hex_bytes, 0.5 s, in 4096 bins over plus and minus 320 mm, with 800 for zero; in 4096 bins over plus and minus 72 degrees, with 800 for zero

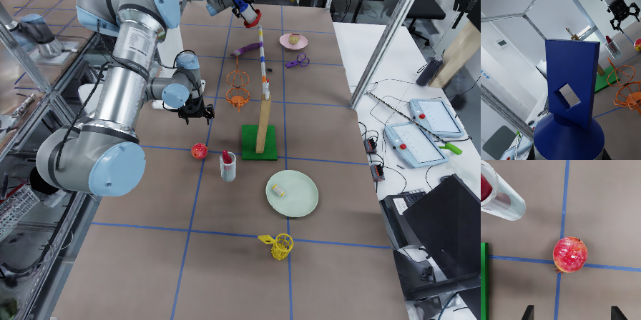R -172 820 764, 0 100 0, -100 0 1, 87. L 58 698 1509, 43 23 -87, -74 65 -19, 65. Camera 996, 1 82 57, 100 -2 0

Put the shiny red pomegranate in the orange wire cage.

7F97FC7FC80080080000D77E7AE777838720470B80
